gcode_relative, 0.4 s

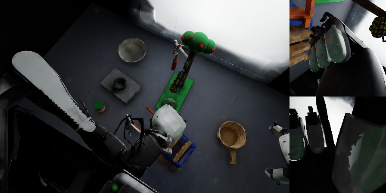R 421 -273 185, 10 39 -91, -92 -33 -24, 95, tips 29 132 73, 30 10 82, 22 75 8, 38 73 -4, 53 71 -16. L 315 23 111, -6 -27 -96, 98 -18 -1, 86, tips 22 -128 81, 22 -17 85, 19 -74 16, 36 -73 4, 52 -73 -8. Camera 186 16 740, 32 19 -93, 51 -86 0

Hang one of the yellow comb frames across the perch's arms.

T2 G91 G1 X1.9 Y-0.5 Z1.9 A0.1 B-0.4 C-0.1 S66.0
T2 M100 (thumb) 0.5 1.7 0.1
T2 M100 (index) 0.3 -1.2 0.0
